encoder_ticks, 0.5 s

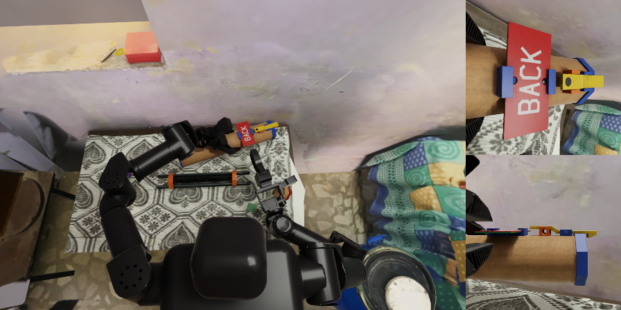R joints -1 -42 52 -125 -113 -43 4, 457 -111 145, 96 28 0, 0 0 -100, 26. L joints -78 31 -89 -85 59 33 -23, 538 -44 94, 20 -68 -71, -96 -28 0, 78. Camera 72 -13 1153, 35 -1 -94, -4 -100 -1
2038,1573,2641,626,768,1563,2091,26,1166,2401,1031,1083,2722,2428,1791,78

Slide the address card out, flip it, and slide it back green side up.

1960,1637,2639,711,751,1592,2072,25,1166,2401,1031,1083,2722,2428,1791,62
